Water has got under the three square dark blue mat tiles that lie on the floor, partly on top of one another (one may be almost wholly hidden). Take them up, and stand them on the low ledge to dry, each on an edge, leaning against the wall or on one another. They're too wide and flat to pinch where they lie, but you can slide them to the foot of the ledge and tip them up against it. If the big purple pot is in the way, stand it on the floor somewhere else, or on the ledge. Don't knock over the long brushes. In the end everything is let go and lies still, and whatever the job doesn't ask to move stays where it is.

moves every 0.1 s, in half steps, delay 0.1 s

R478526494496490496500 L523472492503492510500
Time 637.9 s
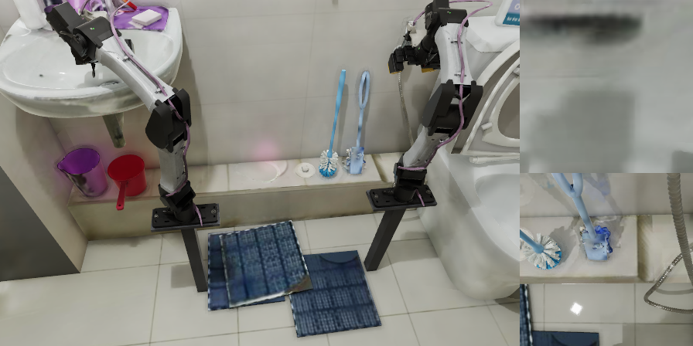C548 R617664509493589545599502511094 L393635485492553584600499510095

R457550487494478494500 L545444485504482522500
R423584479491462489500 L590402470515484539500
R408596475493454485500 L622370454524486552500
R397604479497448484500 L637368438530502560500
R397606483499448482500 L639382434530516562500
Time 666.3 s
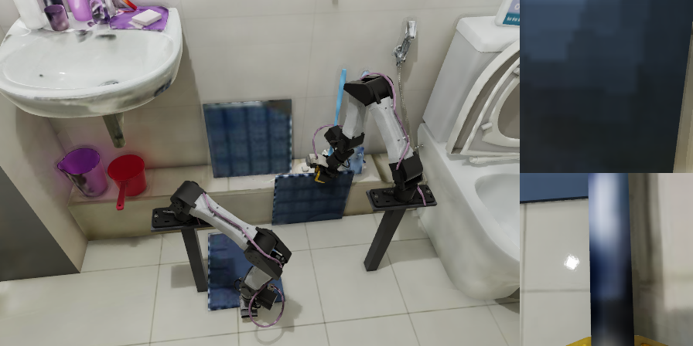C548 R555784499447584493490502600010 L487855403496598521511521403093

R490510501500500506490 L496510502
R490512501500500506490 L498510502
R490512501500500506490 L498510502
R490512501499500508490 L496510502
R490512501500500506490 L496510502
R490512501500500506490 L496510502
R490512501500500506490 L496510504
R490512501500500506490 L496510502
R490512501500500506490 L496510504
R490512501500500506490 L498510502
R492478497 L500502500
R494442494498500504490 L502494498500500502500
R495392486 L502494498
R491344483496500502490 L506496496
R471316488 L504496496
R459316483 L504496496
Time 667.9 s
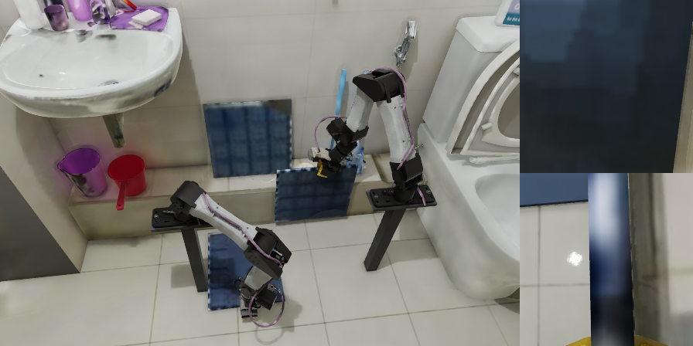C548 R556769498448585494491501600010 L487855403496598521511521403093

R446330468492500503490 L506496496
R432336467494502502490 L506496496
R418336470496502504490 L506496496
R414332474498504504490 L506496496
R405338487498506506490 L506496496
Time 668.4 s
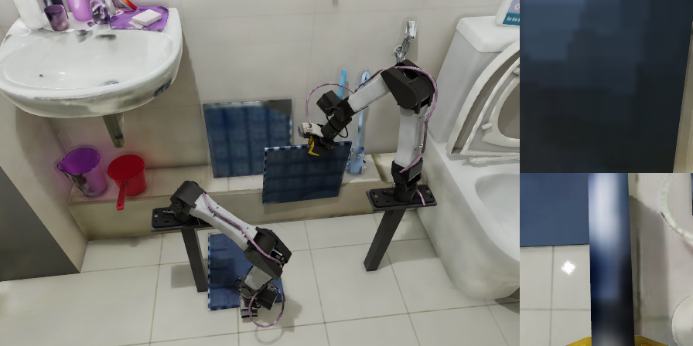C548 R542737494446584495488498599010 L487855403496598521511521403093

R396342499500508506490 L506496496
R378368521500508504490 L506496496
R365392539498506504490 L506496496
R355436560496506502490 L503494510500496506500
R357466570494506500490 L502494524499494510500
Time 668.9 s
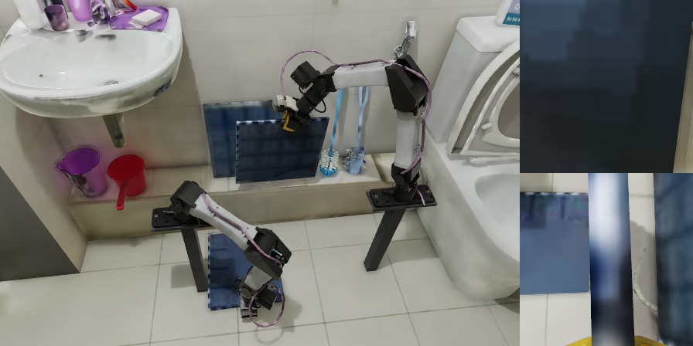C548 R517711498444582497488495599010 L487855403496598521511521403093

R369476565494506500490 L499494536497492514500
R379474560 L501492544497492514500
R413480540 L505494548501494512500
R438490524 L509492549503498510500
R470508506 L510492559509498509500
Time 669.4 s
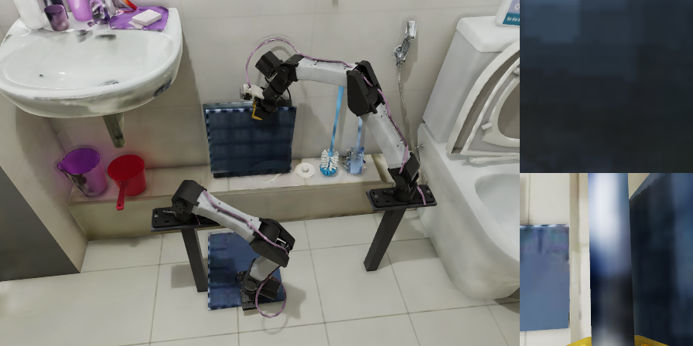C548 R492712512445583497491497600010 L485855411487597519517521404093

R482520499 L509490571516498507500
R486518497 L496486578527502510500
R484514499503498508490 L482482581535506513500
R478504502505498512490 L466478586543508515500
R473492506507498515490 L453474597551508518500
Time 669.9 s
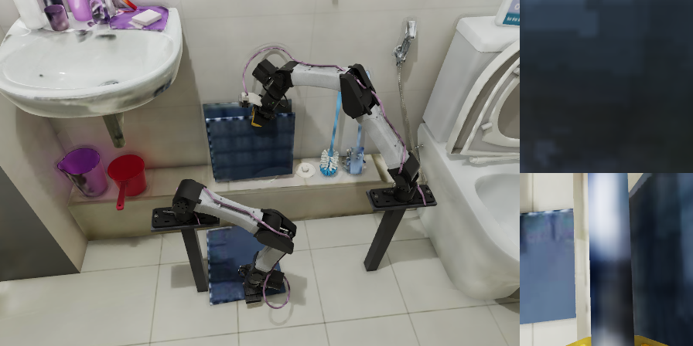C548 R492721511449586495492501600010 L487855417483597520519523405094

R473490508507498515490 L453474597551506518500
R473490506505498514490 L453474595551506518500
R476492504505498512490 L451474595549506516500
R478496504505498512490 L451474595549506516500
R478500502503498512490 L451474595549506516500
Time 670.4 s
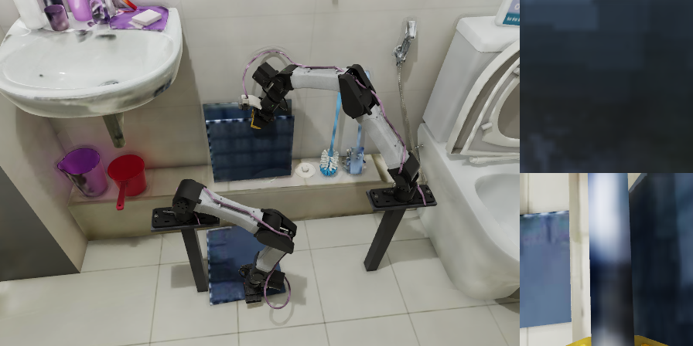C548 R492724512448586496492500600010 L487855417482596520518523404094

R478500502503498512490 L451474595549504516500
R480502503503498510490 L451474595549504514500
R482506501503498508490 L451474595549504516500
R484510499501498508490 L451474595549504516500
R486514499502498506490 L451474595549504516500
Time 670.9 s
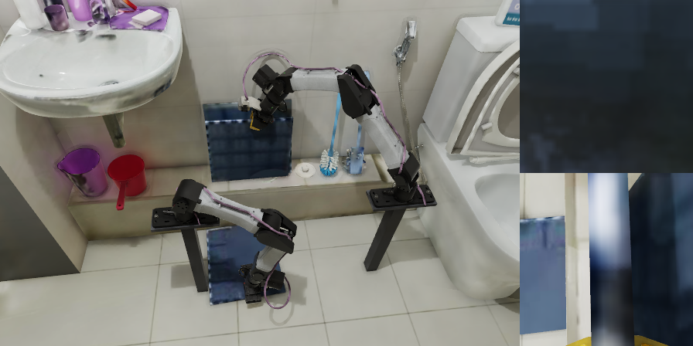C548 R490726512446584497491498600010 L487855417482596520518523404094

R488524497 L451474595549504514500
R490534497 L451474595549504516500
R492532495 L451474595549504516500
R496528496 L451474595549504516500
R496526494 L451474595549504516500
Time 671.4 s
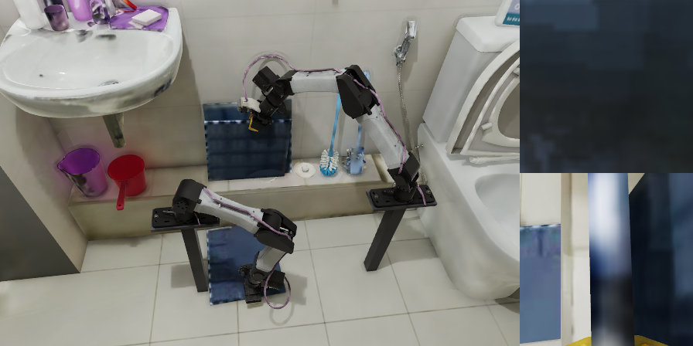C548 R489727513444583497491497600010 L487855417482596520518523404094

R496526494 L451474595549504516500
R496526494 L451474595549504516500
R496526494 L451474595549504514500
R496526494 L451474595549504516500
R496526494 L451474595549504516500
R498520500500500500514 L457452597549504516500
R498512504 L463430598549504516500
R497508512504500500500 L465408600549504518500
R497498520506498500492 L461396597549506521500
R493494536510498503494 L463386602549506519500
